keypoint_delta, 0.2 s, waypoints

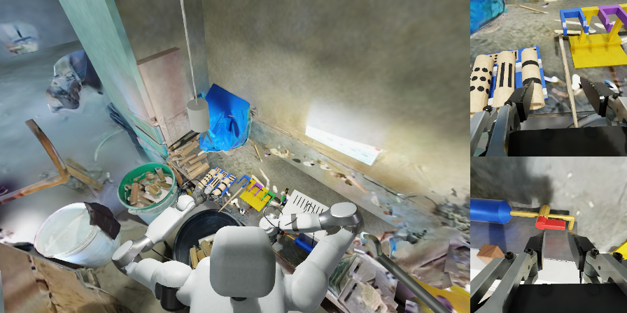R 292 1222 480, 37 88 31, -81 14 57, 33. L -106 1169 717, 52 60 60, 76 0 -65, 60. Camera 1335, 1 74 67, 100 -1 0

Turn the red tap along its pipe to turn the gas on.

R486464494520498488475503518 L500500500504500497497500502
